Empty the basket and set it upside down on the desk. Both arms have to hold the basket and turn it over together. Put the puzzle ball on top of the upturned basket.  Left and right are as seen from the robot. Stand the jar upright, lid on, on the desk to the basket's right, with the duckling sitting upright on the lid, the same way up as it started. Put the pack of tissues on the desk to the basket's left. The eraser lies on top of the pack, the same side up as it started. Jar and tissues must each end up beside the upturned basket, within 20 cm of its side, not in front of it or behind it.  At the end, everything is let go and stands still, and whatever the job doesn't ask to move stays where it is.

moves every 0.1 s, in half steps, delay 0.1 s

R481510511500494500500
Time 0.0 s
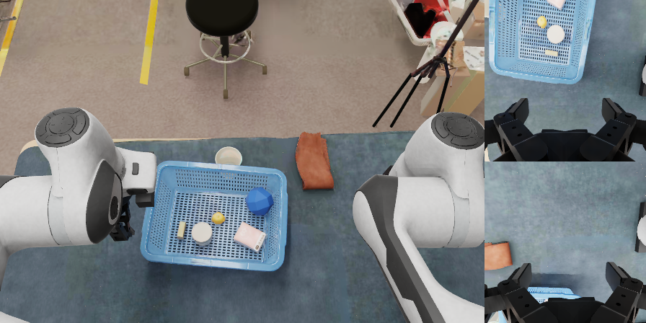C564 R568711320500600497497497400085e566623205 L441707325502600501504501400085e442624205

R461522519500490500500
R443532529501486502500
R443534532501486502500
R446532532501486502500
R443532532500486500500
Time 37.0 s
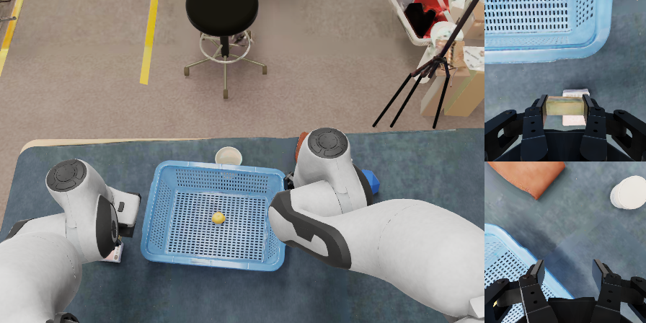C564 R532751341500600500571500429056e561617253 L420757329500600500488500401040e440616245

R431504508 L443534485500502500490
R434508508 L457542489
R433510507 L468546493
R433516507 L486530499
R432516510 L496510501
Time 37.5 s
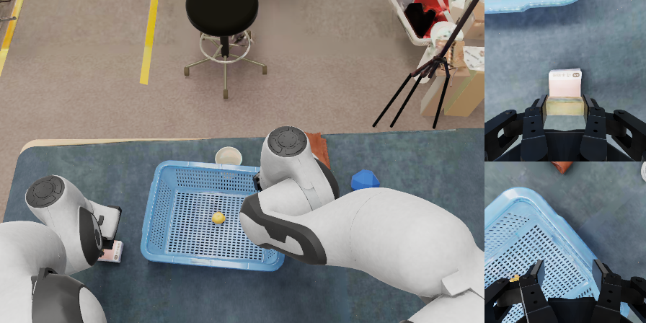C564 R515752342500600500571500429056e557619260 L409766325500600499487499401040e436617255

R435520510 L501492502
R434522508 L503494500
R435526507
R434526508
R437526509
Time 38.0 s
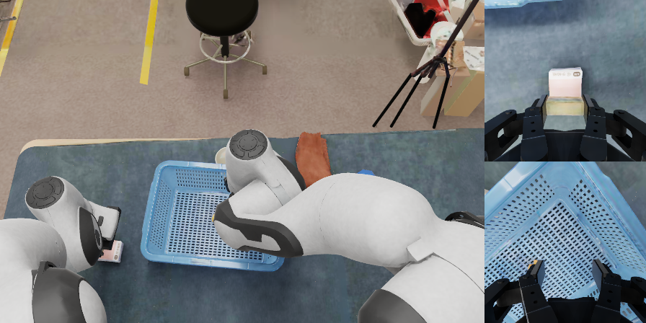C564 R497759344500600500571500429056e552623270 L409767326500600499487499401040e435617256

R438526507
R463518505
R471518506
R472518507
R463522505
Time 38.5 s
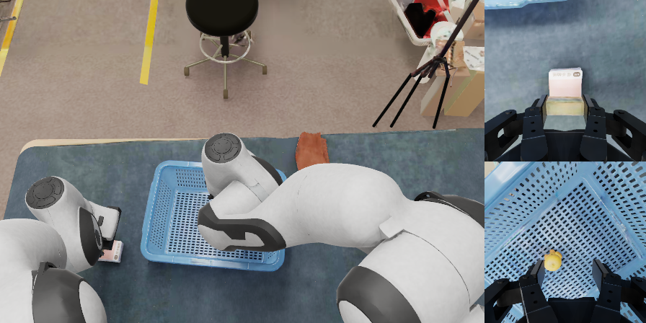C564 R487763345500600500571500429056e549627277 L409767326500600499487500401040e435617256

R473518502
R488514505
R493514504
R487518503
R488518502
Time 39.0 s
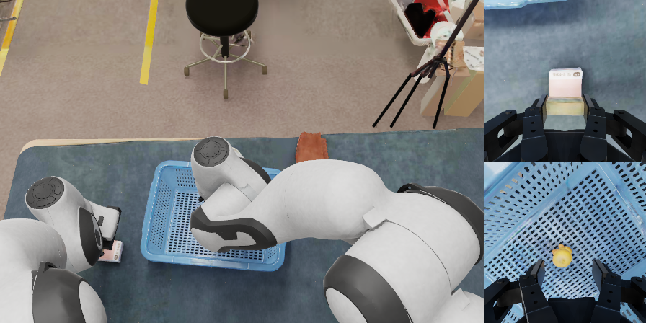C564 R482767345500600500571500429056e546630281 L409767326500600499487500401040e435617256

R490514503
R491514502
R490514503
R494510502
R497504503
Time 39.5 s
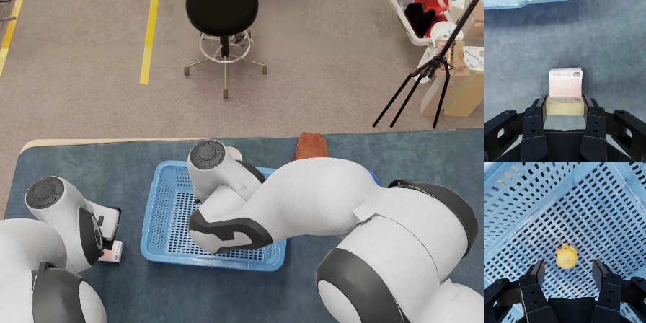C564 R480771346500600500571500429056e544632284 L409767326500600499487500401040e435617256

hold
hold
hold
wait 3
R499516498 L497516500
R499530498 L496528501
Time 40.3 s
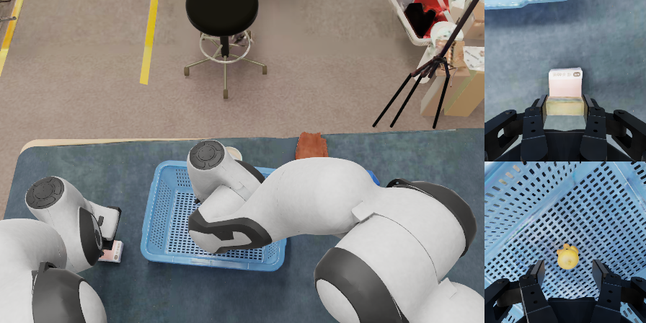C564 R480771346500600500571500429056e543633284 L409767326500600500487500401040e435617257

R499536498 L494536499
R498526501 L497528503
R498514501 L498518504
R497512500 L498516504
R500512500 L497516503
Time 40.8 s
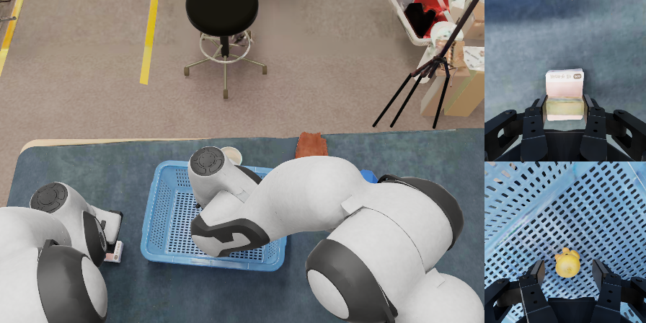C564 R480778345500600500571499429056e542636287 L408773325500600500487500401039e434619264

R501514502 L498516501
R500512503 L498514501
R497514500 L498514501
R497508500501500502460 L498510501500500500524
R500502500501500502460 L498506501500500500524
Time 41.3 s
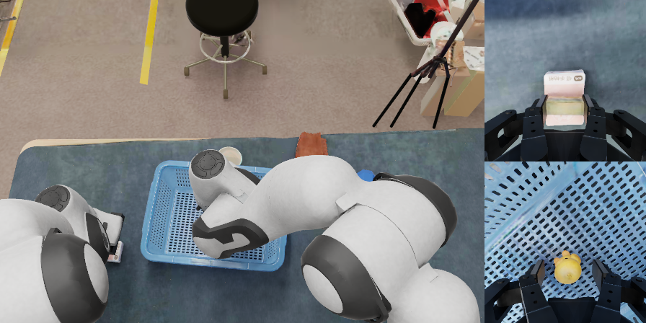C564 R480781345500600500571500429052e541638289 L408776325500600500487500401039e433620267

R501500502500500500460 L498502501500500500524
R502500499500500500460 L498502501498500501517
R500500500500500500465 L498502501498500501509
R500498500500500500473
R500498500500500500473
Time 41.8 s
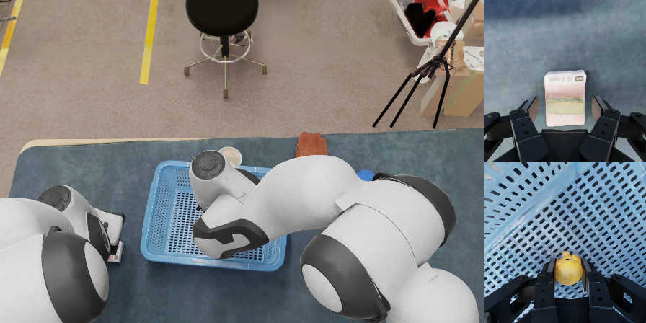C564 R480781346500600500571500429027e541638289 L408776326500600500487500401063e433620267

R500498500500500500473
R500472500 L500476500
R502444499 L500450500500498497500
R517426496 L500448500499488490500
R535432492 L503468497497478484500
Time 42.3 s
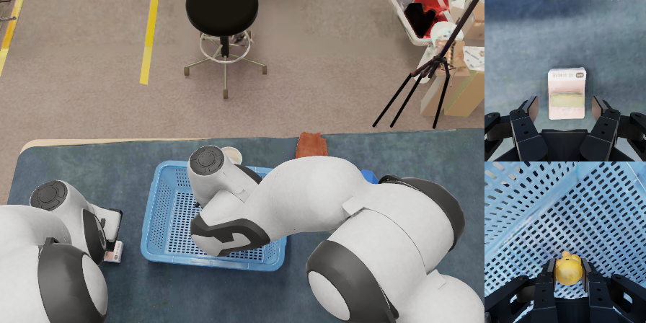C564 R480774346500600501571500429027e543635286 L408771326502600499489500401063e434619263

R533460493 L502494499497482487500
R538468492 L505488506496480485500
R544468490 L505480506495474481500
R563464491 L506476508494470477466
R566468492 L506476510492470478466
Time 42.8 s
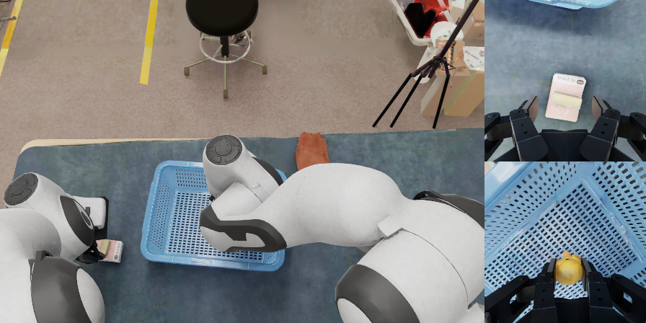C564 R491763345501600501570500429027e549626276 L409766327517599497511495401062e434618259

R563476489 L512480511490470479469
R562478487 L511480517490472479478
R565476490 L511484517488472479487
R565478490 L511486517486472477500
R565482490 L512484521485472479500
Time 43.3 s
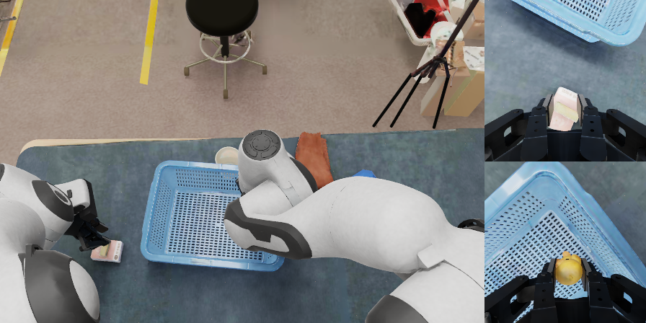C564 R508756344501600500571500429027e555621265 L412761330537593496535482408029e432619261

R566484492 L515484524486472480500
R566486492 L518486524483474480500
R566488492 L519486526483474480500
R568492490 L517488530481476480500
R568492490 L518488531481476480500
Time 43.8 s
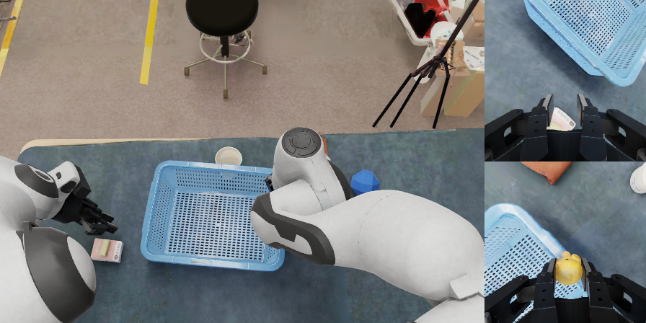C564 R525752342501600500570500429027e559618257 L417757336554584494552461424029e430621268

R569496492 L520490530478476480500
R568498490 L519490529479476481500
R568502490 L517492527479478481500
R566504492 L518492524478478480500
R567504493 L517498520475478479500
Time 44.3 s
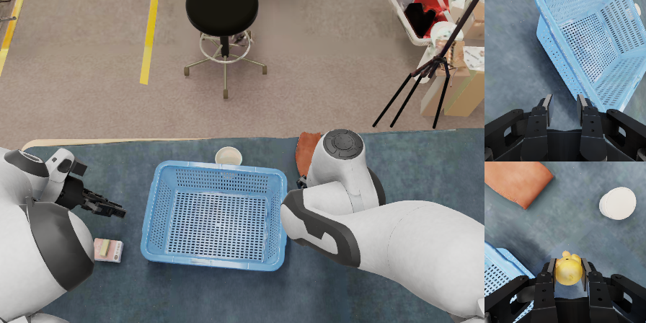C564 R543752340501600500570500429027e562616251 L422755343570571493557438446029e427626277

R567504493 L515498518473480481500
R567504493 L516500516473482481500
R566506492 L516500516475482482500
R540506495 L508502509485490489500
R533508496 L505502506487492490500
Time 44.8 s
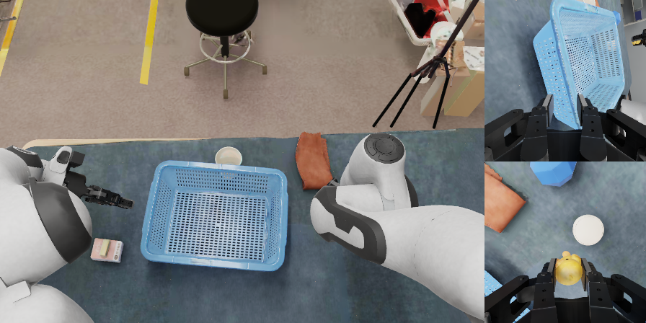C564 R560753339500600500570500429027e565616249 L426755347582557491552420472029e423632286

R529508497 L507500505484490490500
R540512495 L505504503485492489500
R530510498 L503504503489494493500
R516514500 L504500502489494493500
R510516499 L504500502489494493500
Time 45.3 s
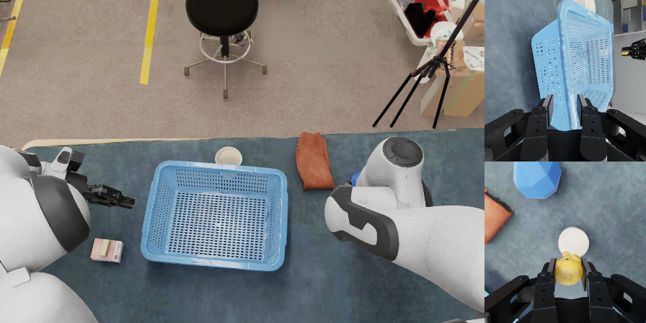C564 R567755338500600500570500429027e567616251 L428756348587549491547413486029e420636290

R514516498 L503504500491496492500
R513514500 L501506502492496494500
R510512499 L501502502493496495500
R510514499 L503500500493496495500
R512514498 L504500502492496496500
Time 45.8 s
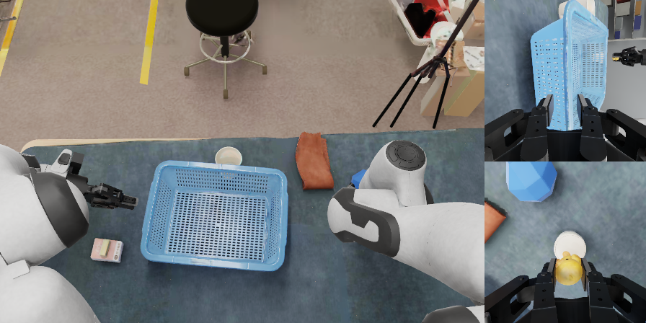C564 R570758338500600500570500429027e567617253 L429757348589544491543410493029e419638292

R508508501 L501502502495498497500
R503504500
hold
hold
hold
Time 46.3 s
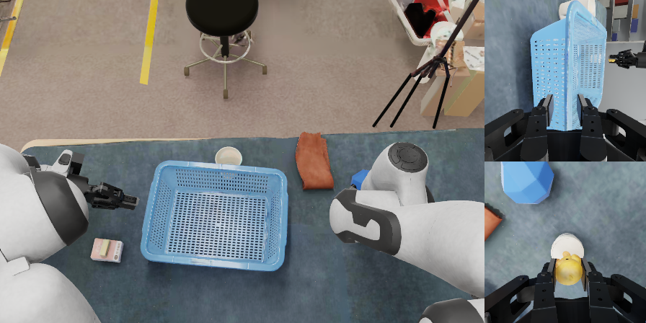C564 R571760338500600500571500429027e567617256 L429757348590542491542409496029e418639293

hold
R501516502
R501530502
R501534502
R504526502
R503514503
R501514502
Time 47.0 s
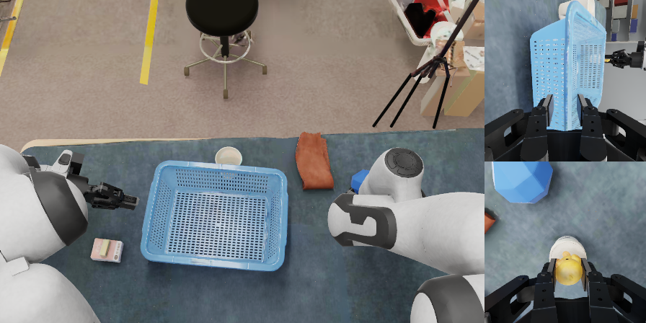C564 R571766338500600500571500429027e568618261 L429757348590542491542409496029e418639293

R501514502
R501514502
R501512502
R500512500
R500506500500502500527
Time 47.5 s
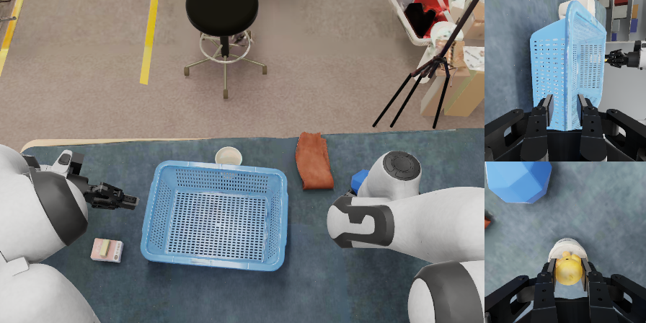C564 R571769338500600500571500429027e568619264 L429757348590542491542409496029e418639293

R501502502500502500527
R501498502500500500527
R502500499500500500520
R502500499500500500511
hold
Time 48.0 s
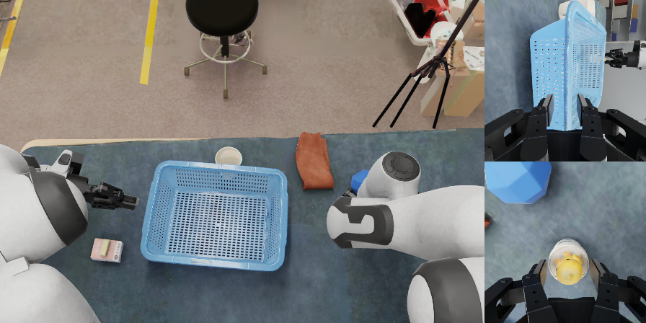C564 R571770338500600500570500429053e568620265 L429757348590542491542409496029e418639293

hold
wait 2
R500472500
R500446500
R497430497501494510500
R493438495502488522500
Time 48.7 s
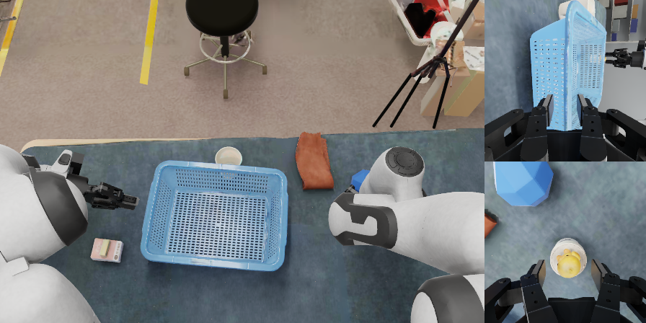C564 R571761338499600501572501430054e568618258 L429757348590542491542409496029e418639293

R489458496503484531500
R483464498504482533500
R473468502507482533475
R470472502508482532475
R465480498510482534479
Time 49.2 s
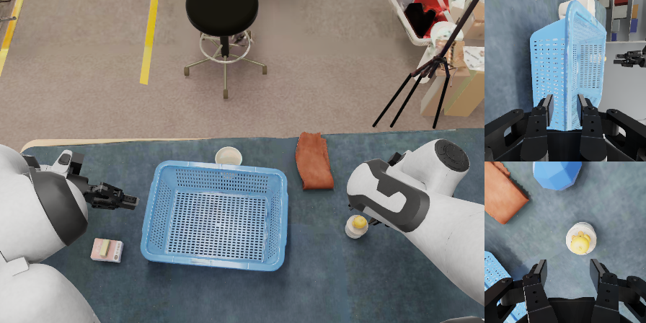C564 R568753338474597503578523442046e569616249 L429757348590542491542409496029e418639293

R460482499510482534487
R454488502513482534500
R450492500513484531500
R443502501513484531500
R440506500513484531500
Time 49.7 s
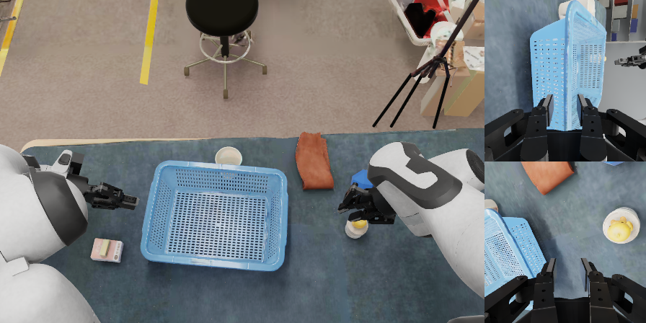C564 R557749337447585505576550458028e570616249 L429757348590542491542409496029e418639293

R436510504516486531500
R436512504516488531500
R459508503510494518500
R464508504510494518500
R464504504514492523500
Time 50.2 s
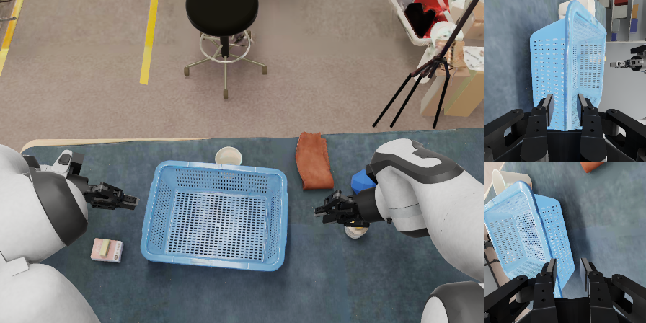C564 R544752337429570507566570472028e570618258 L429757348590542491542409496029e418639293

R464510501511492519500
R477516504510494515500
R474504506513494518500
R476508502511496519500
R485512504507496512500
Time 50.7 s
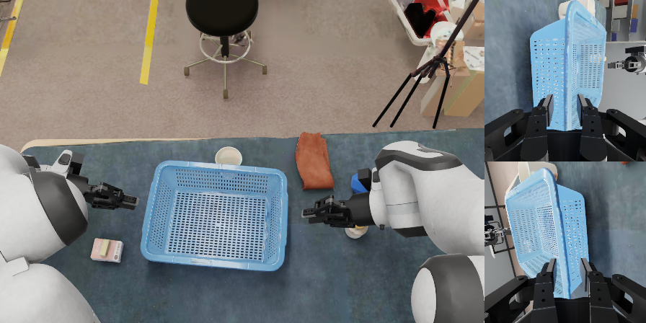C564 R536754336417555509554583485028e570620267 L429757348590542491542409496029e418639293

R485506504507496512500
R485504504509496514500
R488510502510496515500
R491512505510496515500
R490506506507498512500
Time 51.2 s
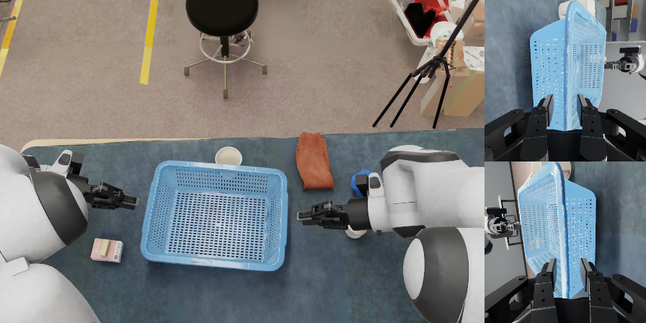C564 R533756336412546509545589493028e570623274 L429757348590542491542409496029e418639293

R494502505502500506500
R497500503
R497496503
R497498503
R497498503
R497498503
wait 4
R480506501 L519506497
R460512502 L537512495
